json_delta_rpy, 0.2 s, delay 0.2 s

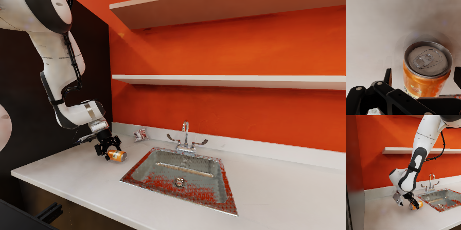R 497 135 138, 1 -50 -87, 100 1 1, 88. Camera 12 -326 498, 95 25 -17, 26 -97 5

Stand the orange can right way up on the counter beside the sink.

{"arm": {"position": {"x": 0.3, "y": -0.4, "z": 0.4}, "grip": 0.99}}
